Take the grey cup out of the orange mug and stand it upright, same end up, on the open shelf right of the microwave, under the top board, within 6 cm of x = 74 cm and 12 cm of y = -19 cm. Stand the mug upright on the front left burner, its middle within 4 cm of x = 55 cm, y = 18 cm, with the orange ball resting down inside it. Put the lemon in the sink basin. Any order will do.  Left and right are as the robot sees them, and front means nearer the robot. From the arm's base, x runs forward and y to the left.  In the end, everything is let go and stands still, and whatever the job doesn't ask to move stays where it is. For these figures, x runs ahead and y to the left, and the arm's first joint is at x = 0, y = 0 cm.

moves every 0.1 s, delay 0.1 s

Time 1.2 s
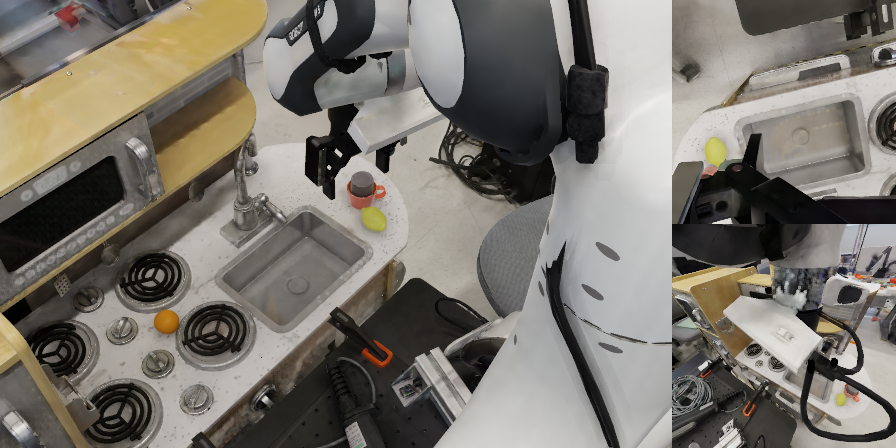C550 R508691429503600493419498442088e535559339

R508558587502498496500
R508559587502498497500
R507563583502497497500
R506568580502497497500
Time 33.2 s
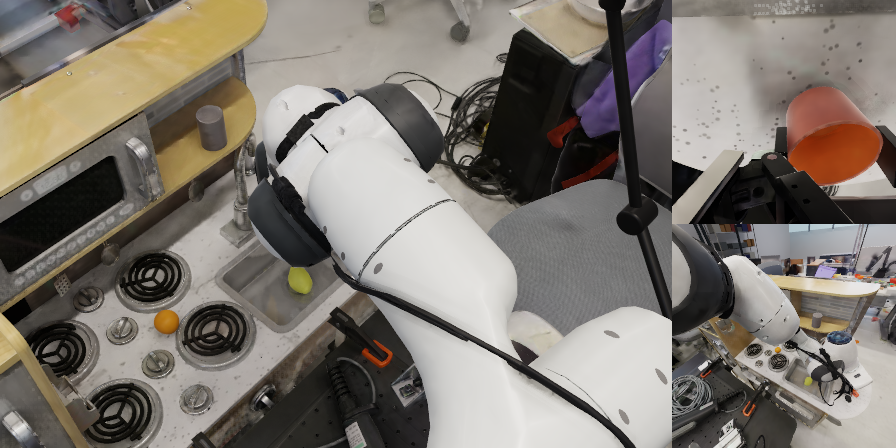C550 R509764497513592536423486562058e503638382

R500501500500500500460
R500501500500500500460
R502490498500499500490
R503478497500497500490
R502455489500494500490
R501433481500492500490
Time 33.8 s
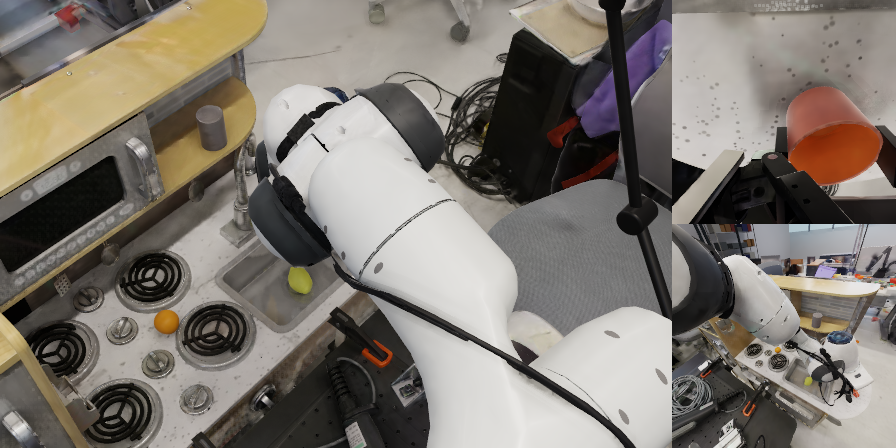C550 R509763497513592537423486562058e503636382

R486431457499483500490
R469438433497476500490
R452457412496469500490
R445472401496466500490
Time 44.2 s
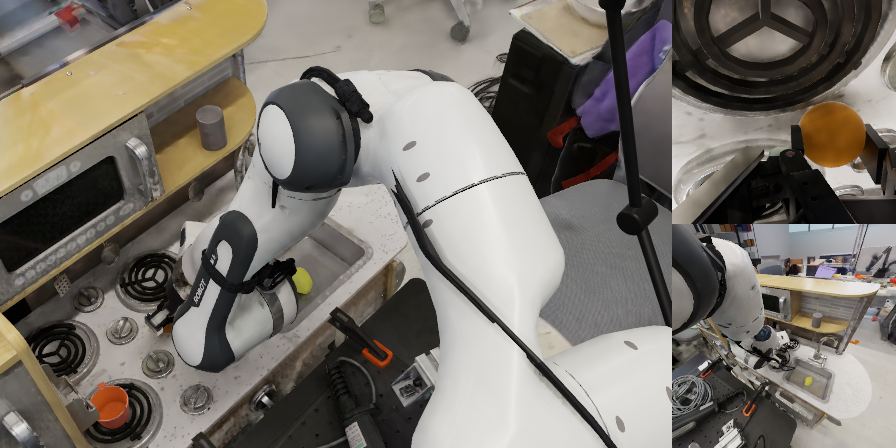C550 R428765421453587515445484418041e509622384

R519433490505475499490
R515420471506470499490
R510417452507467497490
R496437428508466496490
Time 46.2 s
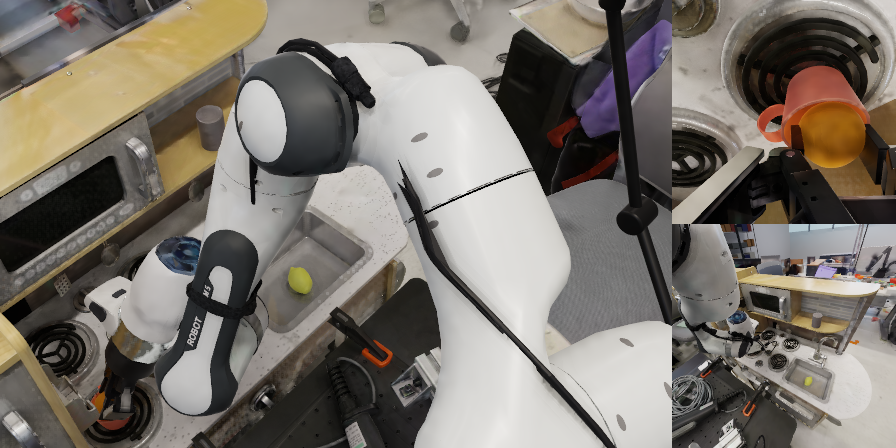C550 R416754377456589488519497402040e504611378

R499496501
R500496501
R501496501
R501496501
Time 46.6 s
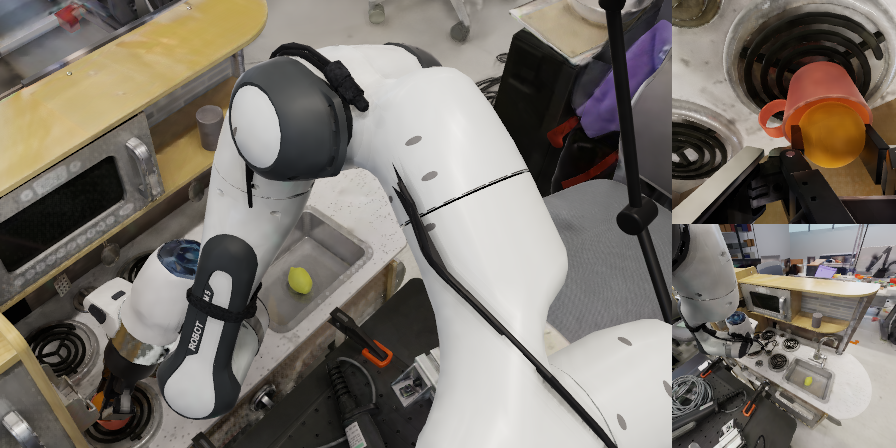C550 R415754377455588490521499402040e503611378

R501497501
R501497501
R501497500
R501497500
R502498499
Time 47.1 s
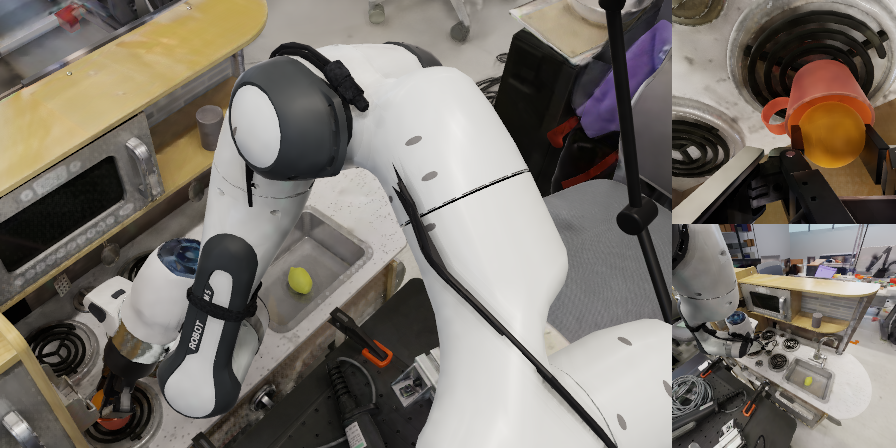C550 R415753377454588490521500402040e503611378

R502499498
R503500498
R503500497
R503500498
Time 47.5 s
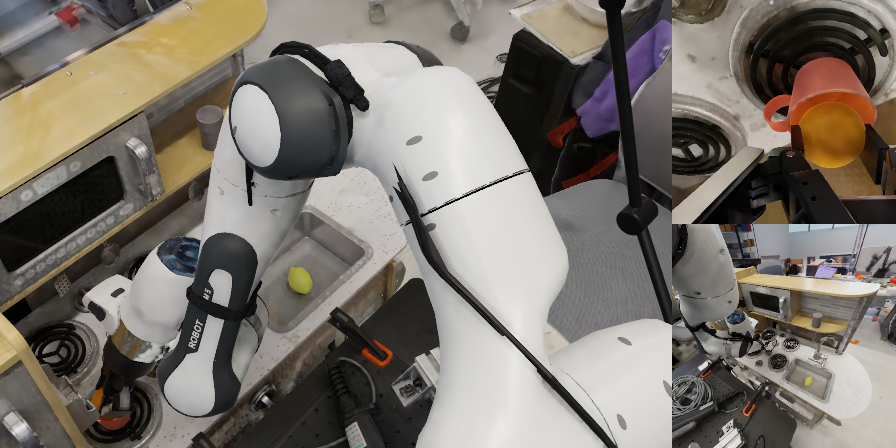C550 R415753377454588490521500402040e503610377

R502500499
hold
hold
hold
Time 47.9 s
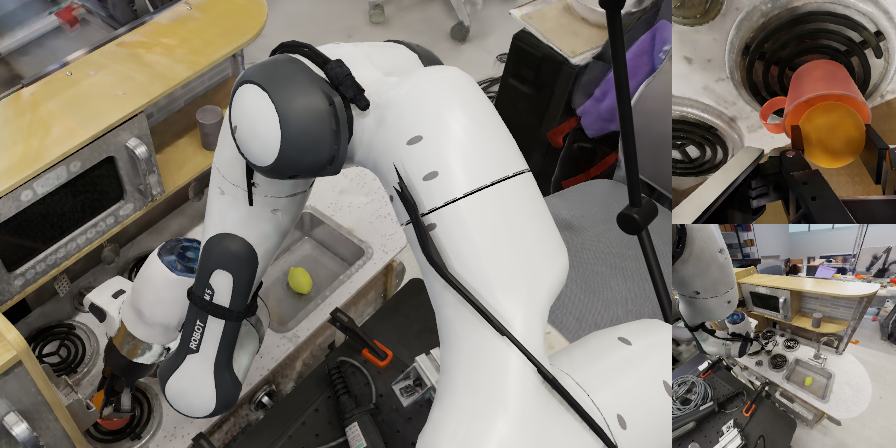C550 R415753377455588490521500402040e503610377

hold
R500500500499501500530
R500500500499501500530
R500500500499501500530
R500499500499501500523
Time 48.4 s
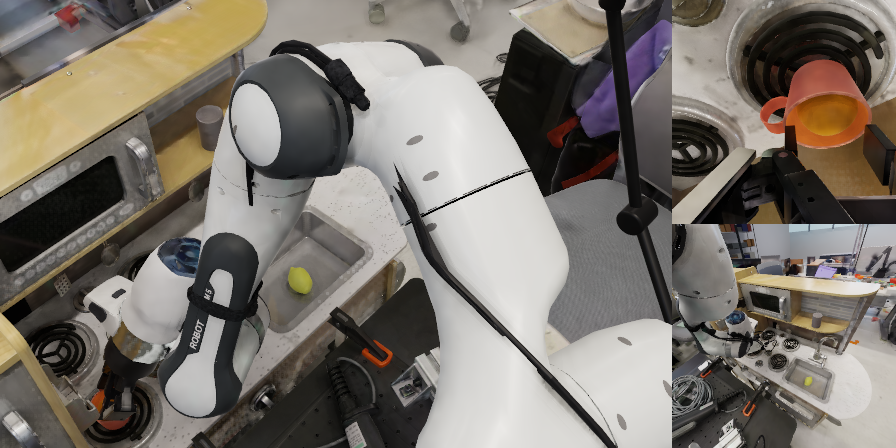C550 R415753377455589490521500402052e503610377

R506490502499501500519
R512481504499501500510
R524463508499500500512
R533449512500500500509
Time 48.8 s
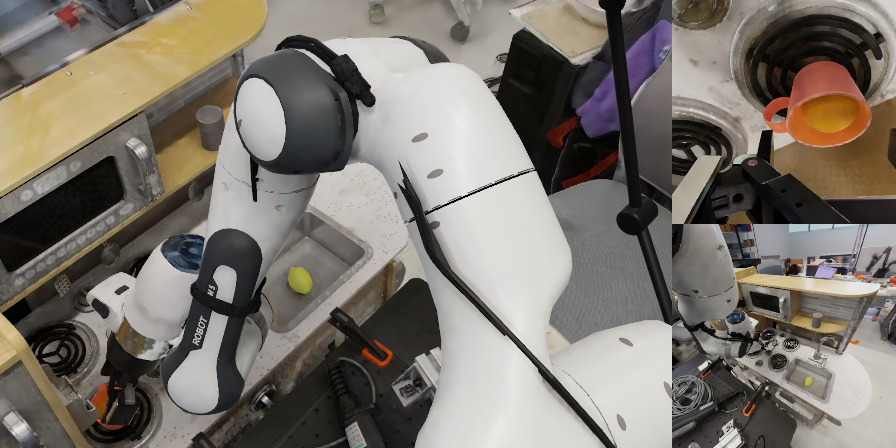C550 R417751378454588490520499402076e505608378

R534449511500500500510
R532454509
R521470502
R510483497
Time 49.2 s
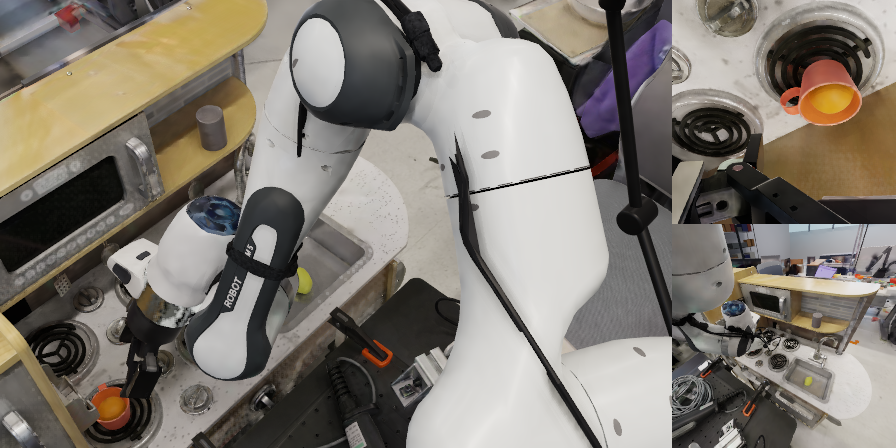C550 R426738383454588490519499402087e517598379

R501492495
R496496495
R495497498
R495498500
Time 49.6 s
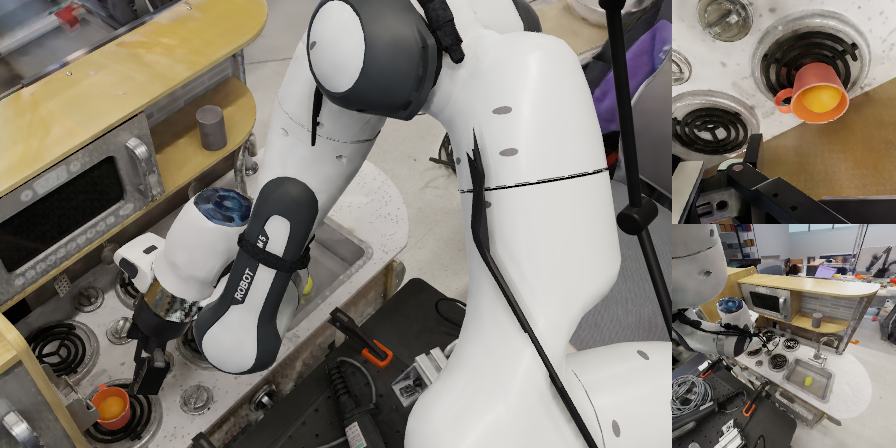C550 R428736381455589490520499402087e520595379

R497499502
R498499503
R498500503
R498500503
R498500503
R499500503
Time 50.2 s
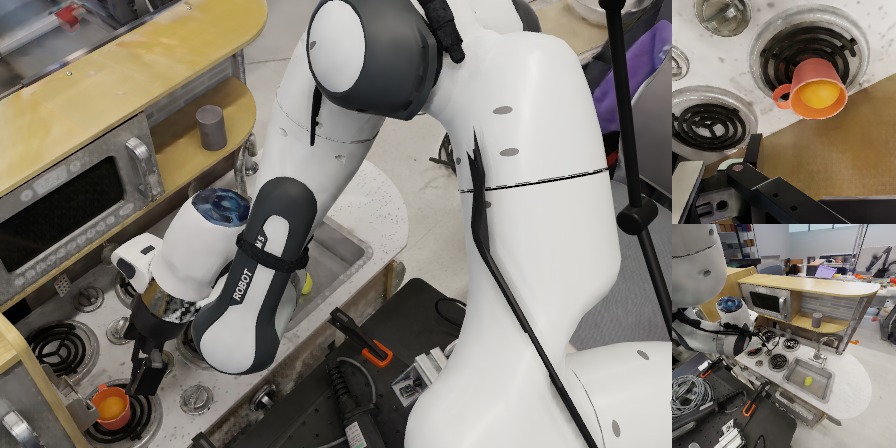C550 R427735381454588490520499402087e520595379

hold
hold
hold
hold
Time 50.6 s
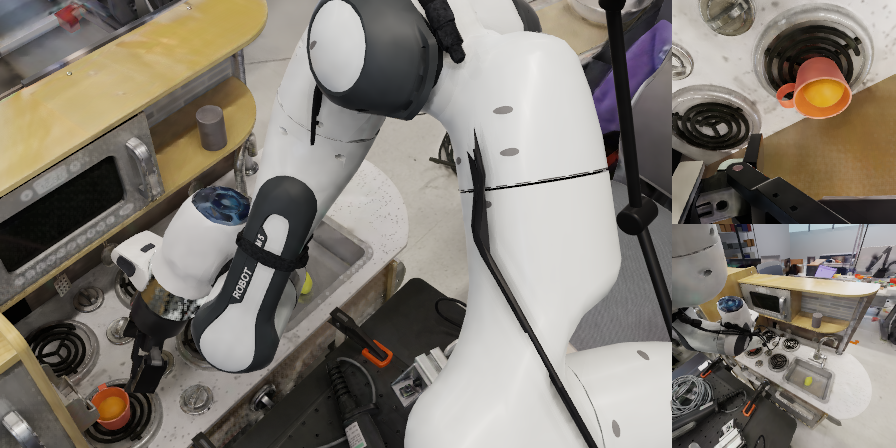C550 R427735382454588490520499402087e520595379

hold
hold
hold
hold
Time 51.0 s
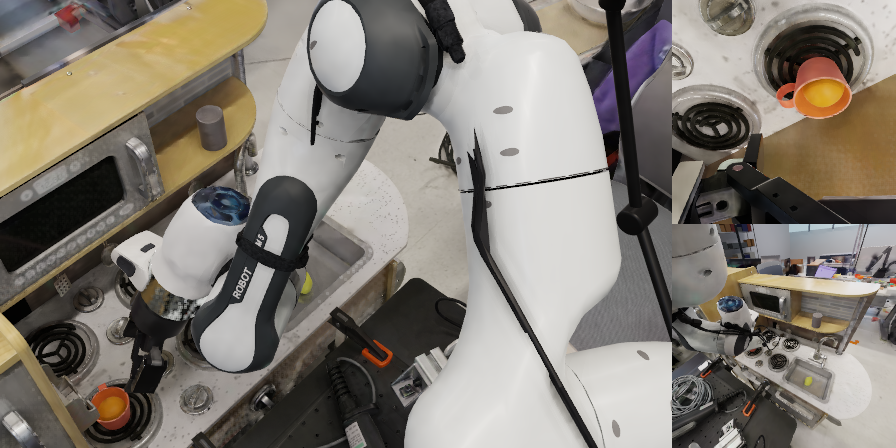C550 R427735382454588490520499402087e520595379

hold
hold
hold
hold
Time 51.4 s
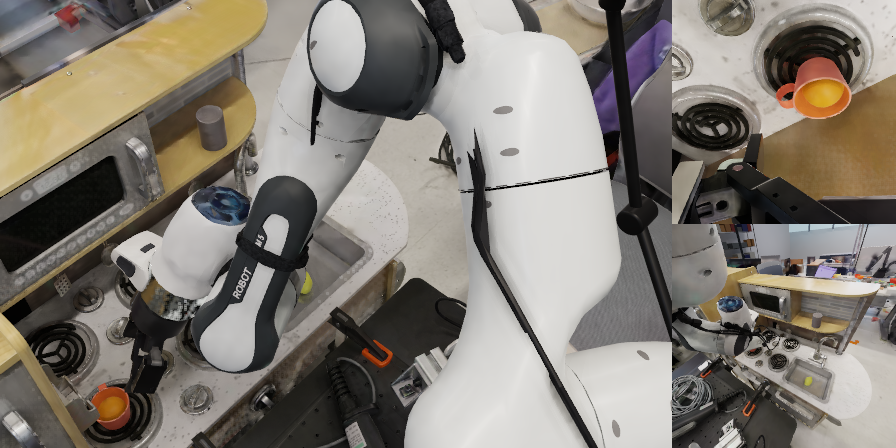C550 R427735382454588490520499402087e520595379

hold
hold
hold
hold
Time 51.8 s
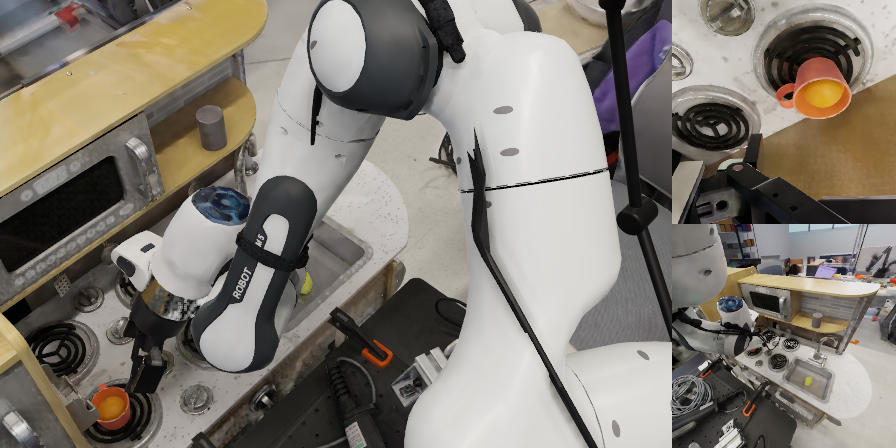C550 R427735382454588490520499402087e520595379

done
